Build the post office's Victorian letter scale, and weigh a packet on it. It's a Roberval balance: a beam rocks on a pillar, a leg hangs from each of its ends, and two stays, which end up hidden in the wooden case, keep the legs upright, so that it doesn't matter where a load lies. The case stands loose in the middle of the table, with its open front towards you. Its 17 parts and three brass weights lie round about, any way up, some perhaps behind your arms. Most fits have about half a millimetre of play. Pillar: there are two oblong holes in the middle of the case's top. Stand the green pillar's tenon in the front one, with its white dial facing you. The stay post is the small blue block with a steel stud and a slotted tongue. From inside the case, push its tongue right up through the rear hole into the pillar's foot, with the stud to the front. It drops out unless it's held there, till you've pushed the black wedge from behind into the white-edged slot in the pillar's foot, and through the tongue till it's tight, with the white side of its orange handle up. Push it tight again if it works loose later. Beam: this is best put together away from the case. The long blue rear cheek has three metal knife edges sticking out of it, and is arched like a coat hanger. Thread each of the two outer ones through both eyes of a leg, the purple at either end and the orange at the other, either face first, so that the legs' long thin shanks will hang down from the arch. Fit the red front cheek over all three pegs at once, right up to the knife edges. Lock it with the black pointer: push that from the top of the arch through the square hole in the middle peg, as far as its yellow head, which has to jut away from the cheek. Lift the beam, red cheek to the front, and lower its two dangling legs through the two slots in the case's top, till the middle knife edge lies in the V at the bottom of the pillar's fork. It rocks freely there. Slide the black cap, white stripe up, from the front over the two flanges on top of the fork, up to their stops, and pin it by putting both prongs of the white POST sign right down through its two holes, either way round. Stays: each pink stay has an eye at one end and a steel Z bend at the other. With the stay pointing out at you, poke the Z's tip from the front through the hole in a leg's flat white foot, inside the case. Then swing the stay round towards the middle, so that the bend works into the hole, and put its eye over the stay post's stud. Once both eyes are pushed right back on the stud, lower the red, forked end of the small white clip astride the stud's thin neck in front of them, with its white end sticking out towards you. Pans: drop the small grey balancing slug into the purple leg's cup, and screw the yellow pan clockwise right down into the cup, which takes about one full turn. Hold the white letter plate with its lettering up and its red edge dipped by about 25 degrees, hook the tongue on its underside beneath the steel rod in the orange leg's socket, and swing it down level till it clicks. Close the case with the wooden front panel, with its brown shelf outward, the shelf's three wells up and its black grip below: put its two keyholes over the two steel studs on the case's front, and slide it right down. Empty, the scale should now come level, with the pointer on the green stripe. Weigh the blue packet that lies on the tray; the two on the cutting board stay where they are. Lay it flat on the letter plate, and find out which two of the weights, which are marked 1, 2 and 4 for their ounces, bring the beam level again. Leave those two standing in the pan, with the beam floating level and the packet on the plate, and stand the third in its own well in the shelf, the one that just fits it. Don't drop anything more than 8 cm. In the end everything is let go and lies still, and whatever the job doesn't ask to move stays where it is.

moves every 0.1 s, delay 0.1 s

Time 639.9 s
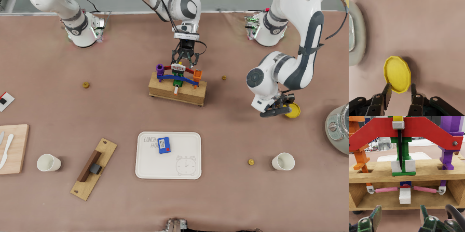C569 R507740401483538409402502519060e434631448 L630744354564576499424564500031e604604433

R462489519502514504500 L506522495
R449486512503518505500 L502516495
R434482507504523506500 L499512495
R425479505505526507500e482475500 L498510495
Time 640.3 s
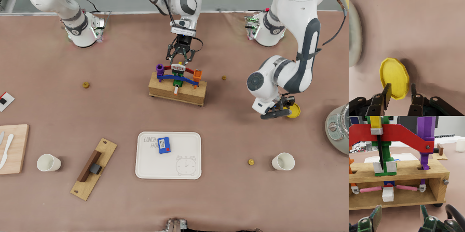C569 R498738406471538412405498531060e433629450 L632748354565576499424565501031e601606430

R419478504506528507500e478472498 L498510496
R417477504507528506500 L499510496
R416477504507528506500 L499510497
R416478504508529505500 L499510497
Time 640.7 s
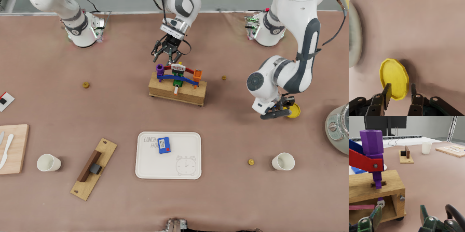C569 R475732406447540425417491555060e427622448 L632748354565576499424565501031e601606430

R416479504509529505500 L499510497
R417480505509529504500e466470498 L499510497
R418480506510529503500e464469501 L499510497
R420480507511528502500 L500510497
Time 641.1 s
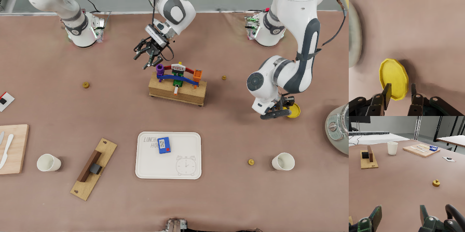C569 R450726405426541447437483576060e418613446 L632749354565576499424565501031e601606430

R422482507512527500500 L501508497
R423483506513527499500 L502505497
R423485505514527497500 L501502498
R424486505515527495500
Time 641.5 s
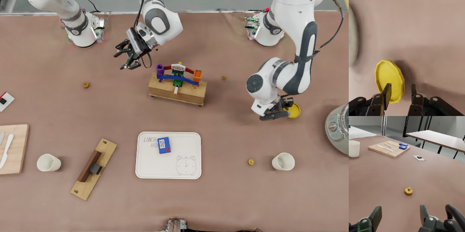C569 R425721404413543474461476589060e407606445 L632751353565576499424565501031e599608428

R426487505515527493500
R428488504515527491500
R429489503514527489500
R431491502513527487500
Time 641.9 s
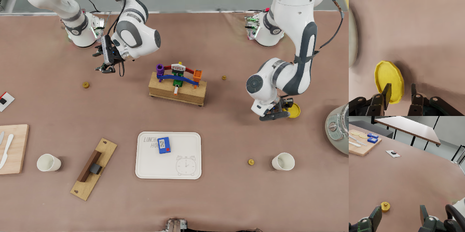C569 R397718402413548508490465593060e392598447 L632751353565576500424565501031e599608428

R433493500512526485500
R434495499511526483500
R436497496509525481500
R437499494507525480500
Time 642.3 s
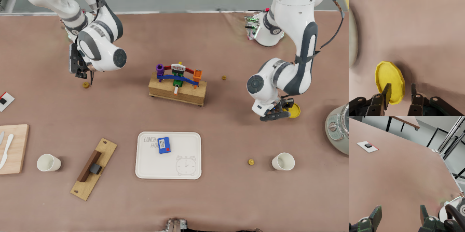C569 R375717401423555533508458590060e382595449 L632751353564576500424564501031e599608428

R439501491504525478500
R440503488502524477500
R441505484499523476500
R442506481497522476500
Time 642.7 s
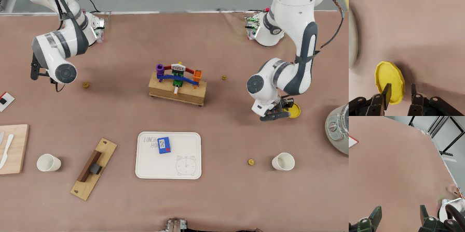C569 R351718399446567551522452585060e372593451 L632751353564576500424564501031e599608428

R443508476494521477500
R442509471491520478500
R441512465488519479500
R439515462486518481500
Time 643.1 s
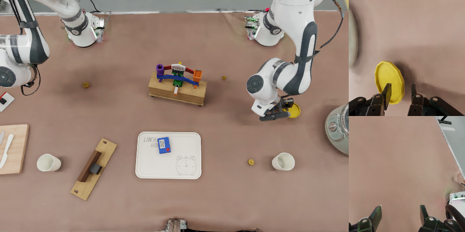C569 R330722395474580554531454583060e364593451 L632751353564576499424564501031e599608428

R437520459484517484500
R435524457483515486500
R434527455482514489500
R433528454481513492500
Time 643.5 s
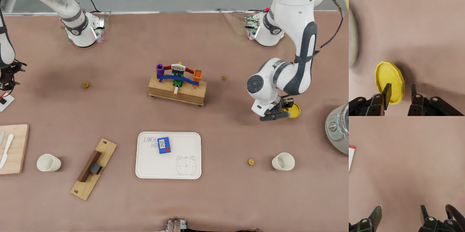C569 R311727388498592539540465585060e358594448 L632751353564576499424564501031e599608428

R435528455481512496500
R437527456481510499500
R444525459484508501500
R450523462485507503500
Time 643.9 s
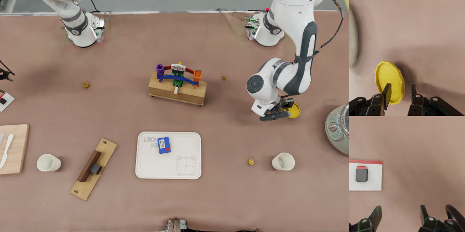C569 R291734380505598518551482584060e352598440 L632751353564576499424564501031e599608428

R458519465488506503500
R465517467490504503500
R473514471493502502500
R479512472494501502500
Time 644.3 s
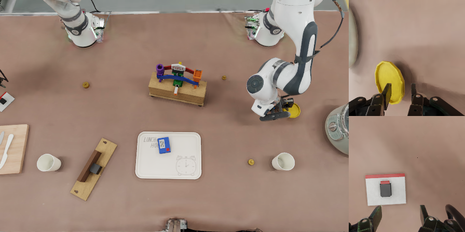C569 R279739375501600504559496581060e348601435 L632751353565576499424565501031e599608428

R487509476496500500500
R493507478
R496505480
R497504481499497499500
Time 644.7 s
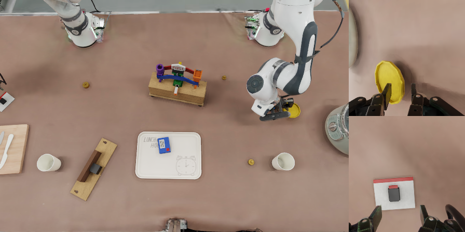C569 R276741373499600501561500579060e347602433 L632751353565576500424565501031e599608428

R497504481499497499500
R497504482499497499500
R497504482499497499500
R497504483500497499500
R498504483500497499500
R498504483500497499500
R498504483500497499500
R498504483500497499500
R498504483500497499500
R498504484
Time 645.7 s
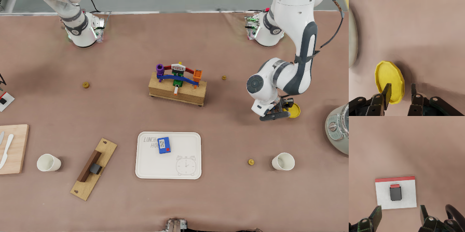C569 R275741372499600500561500580060e347603433 L632751353565576500424565501031e599608428

R497504488
R497502494
R498500498
R500498501
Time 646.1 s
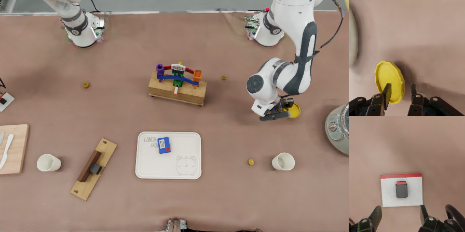C569 R275743368499600501559500581060e346605430 L632751353565576500424565501031e599608428

R501496501
R501496502
R501496502
R501496502
R501496502
R501496502
R501496502
R501496502
R501496501
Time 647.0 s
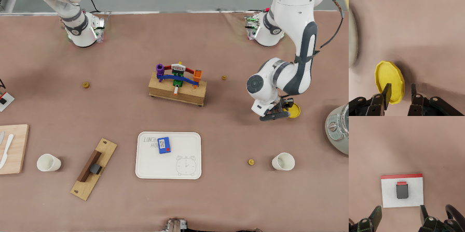C569 R274743368499600501559500581060e346605429 L632751353565576500424565501031e599608428

R502496501
R502497501
R502497501
R502497501 L502501500500499500500
R502497501 L503503499
R502497501 L505505499
R502497501 L506506499500499500500
R502497501 L505506499
R502497501 L504506498
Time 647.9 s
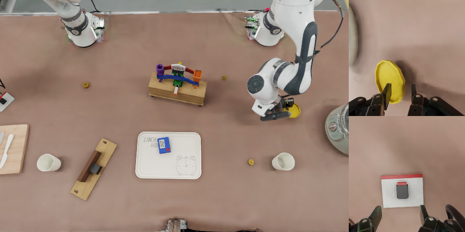C569 R274743368499600501559500581060e346605430 L633751353565576500424565501031e599608428

R502498501 L503505497
R502499502 L502505497
R502500502 L502505497
R502501502 L502505496
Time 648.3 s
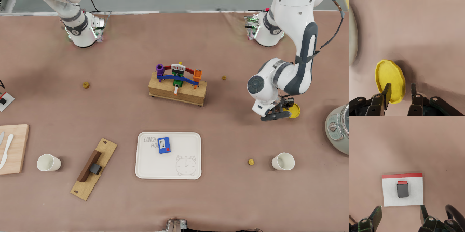C569 R274742368500600500559500581060e346605430 L633751354565576501424565500031e599608428

R501502502 L502505496
R501502502 L502505496
R501501502 L502505496
L502505496
L502504497
L501503497
L500501497
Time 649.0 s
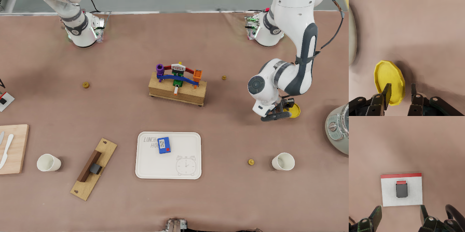C569 R275742368500600501559500581060e346604430 L634752353564577501423564500031e598609428

L499500497
L498500497
L498500497
L499500497
L499500498
L499500498
L499500498
L499500498
L499500498
L499500498
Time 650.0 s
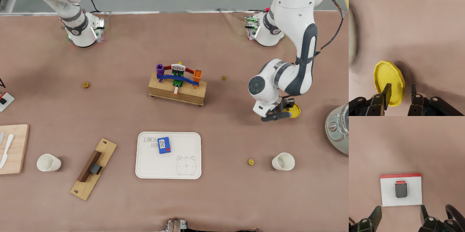C569 R275742368500600500559500581060e346604430 L634753353564577501423564500031e598609427

L499500498
L499500498
hold
hold
hold
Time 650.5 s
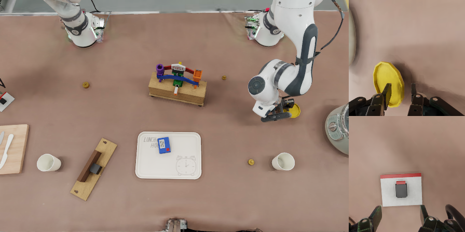C569 R275742368500600500559500581060e346604430 L633753353564577500423564500031e598609427

hold
L500499500500500500469
L500499500500500500469
L500499500500500500469
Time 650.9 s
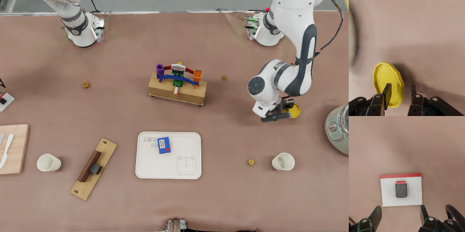C569 R275742368500600500559500581060e346604430 L633753353564577500423564500023e598609427

L500499501500499500485
L500499501500499500495
L500499501500499500495
L500499501500500500495
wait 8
L500494501
L500488501
L500481501
L499474501
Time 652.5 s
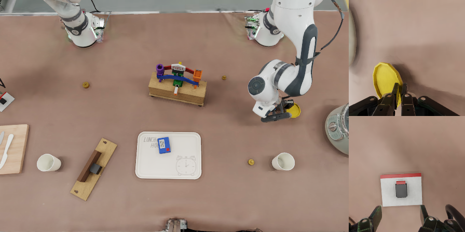C569 R275742368500600500559500581060e346604430 L633752353564577500423564500005e599609427

L491465503500502500495
L484459505500504500495
L472450509500507500495
L464444512500509500495
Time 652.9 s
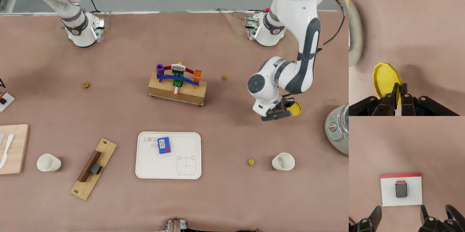C569 R275742368500600500559500581060e346604430 L631746353565576500424565499005e602606431

L457438516500511501495
L454435519500511501495
L452435521501512501495
L451436521501512501495
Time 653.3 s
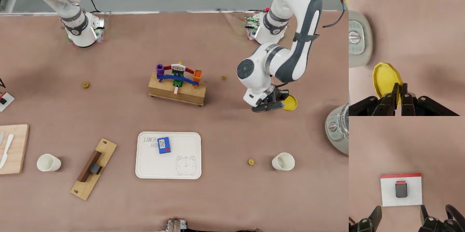C569 R275742368500600500559500581060e346604430 L615727356565576494424565506005e610598442

L451437519500513501495
L451437516500514500495
L450438514500514500495
L449439513500514499495
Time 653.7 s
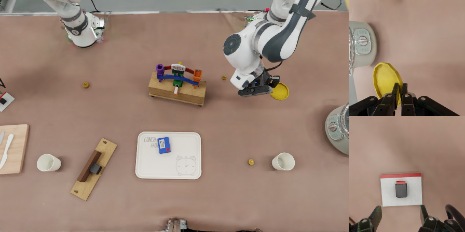C569 R275742368500600500559500581060e346604430 L600712362563577489425564514005e617594450

L446442513500514499495
L444444513500514499495
L441447514500513499495
L439450516501513499495
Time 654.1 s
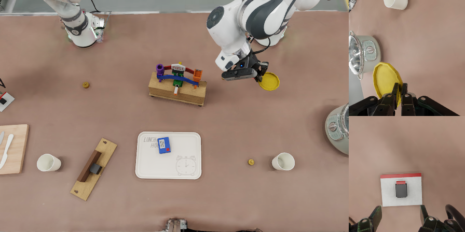C569 R275742368500600500559500581060e346604430 L583695366562576479427565523005e621592454

L436455518502513499495
L434458518502513499495
L431464518502514499495
L428470516502514498495
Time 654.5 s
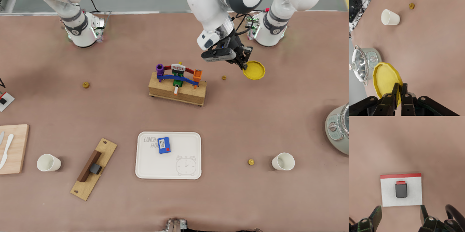C569 R275742369500600500559500581060e346604430 L564681372558576471431565532005e618592456

L424479516502514498495
L422485516502514497495
L420492516502514496495
L419497516501514496495
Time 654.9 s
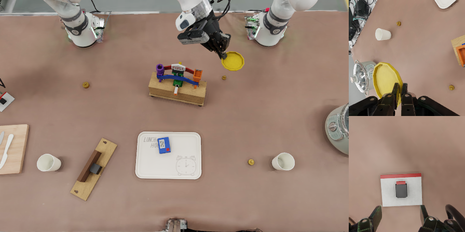C569 R275742369500600500559500581060e346604430 L543674378552577463436564542005e610594458

L418504516501514496495
L418508516501514497495
L419513516501514497495
L420517516501514497495
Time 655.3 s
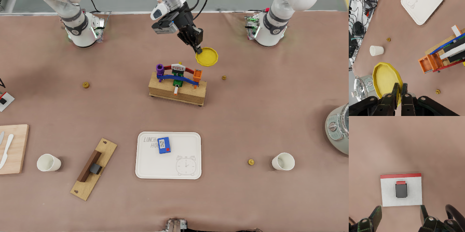C569 R275742369500600500559500581060e346604430 L520675385547576455444565551005e596599458

L421521515501513498495
L421524514501513498495
L425524512501513499495
L430524511501512499495
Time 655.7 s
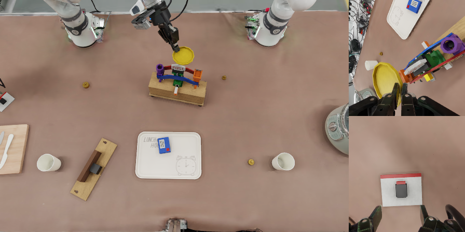C569 R275742368500600500559500581060e346604430 L499682391542575449453566558005e582607459

L439522509501511499495
L446520508501509500495
L459521505501507500495
L471522503501505500495
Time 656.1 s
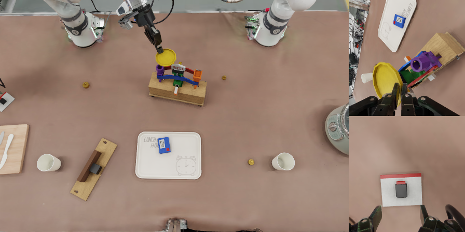C569 R275742369500600500559500581060e346604430 L483689394538575445459566563005e572617460

L481520501501504500495
L488517500
L491510500
L493505500
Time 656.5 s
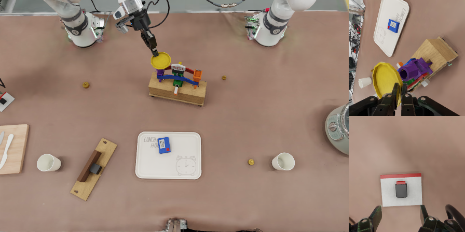C569 R275742369500600500559500581060e346604430 L479695395537575445461567564005e568621460

L493502500
L494501500
L494501500
L494501500
L494501500
L494501500
L495501500
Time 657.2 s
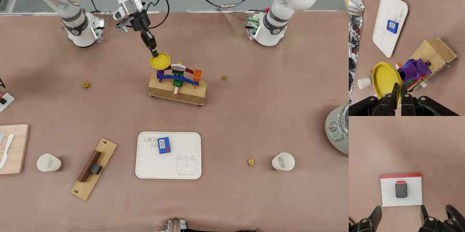C569 R275742369500600500559500581060e346604430 L478696395536575445461566564005e568621460

L496500499
L497500499
L498500499
L498500499
L498501499
L498501499
L498501499
L498500499
L498500498
